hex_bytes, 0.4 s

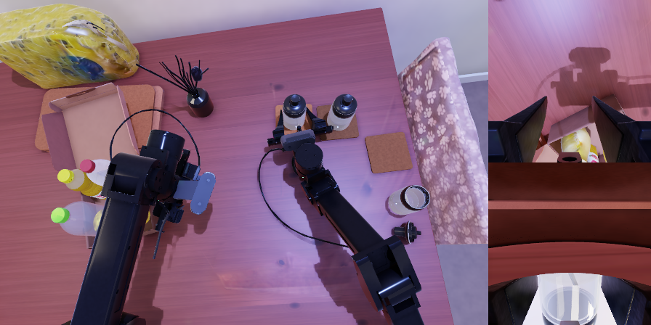R 38 794 350, -18 12 98, -98 0 -18, 62. L -219 679 111, 0 100 4, -31 4 -95, 49. Camera 851, -12 96 25, 99 12 0

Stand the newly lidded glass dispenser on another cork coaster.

7FF8008038037FD802C3C7FB8007FF7FF7FE80F6F6
